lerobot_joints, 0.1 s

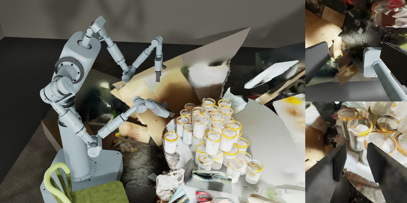R joints 151 -89 -110 -95 25 73 -11, 573 -42 152, 63 48 -62, 61 -79 0, 35. L joints -147 -90 101 -114 -11 141 -17, 457 401 161, 0 -3 -100, -2 -100 3, 88. Camera 615 -1624 1325, -8 82 -56, 100 10 0
{"right_j1.pos": 150.9, "right_j2.pos": -89.0, "right_j3.pos": -109.8, "right_j4.pos": -94.8, "right_j5.pos": 24.6, "right_j6.pos": 73.4, "right_j7.pos": -11.5, "right_grip.pos": 40, "left_j1.pos": -146.8, "left_j2.pos": -90.1, "left_j3.pos": 100.9, "left_j4.pos": -114.4, "left_j5.pos": -10.8, "left_j6.pos": 141.4, "left_j7.pos": -17.2, "left_grip.pos": 100}

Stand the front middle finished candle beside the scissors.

{"right_j1.pos": 152.1, "right_j2.pos": -87.5, "right_j3.pos": -108.4, "right_j4.pos": -90.7, "right_j5.pos": 30.7, "right_j6.pos": 70.7, "right_j7.pos": -18.2, "right_grip.pos": 40, "left_j1.pos": -146.8, "left_j2.pos": -90.1, "left_j3.pos": 100.9, "left_j4.pos": -114.4, "left_j5.pos": -10.8, "left_j6.pos": 141.4, "left_j7.pos": -17.2, "left_grip.pos": 100}
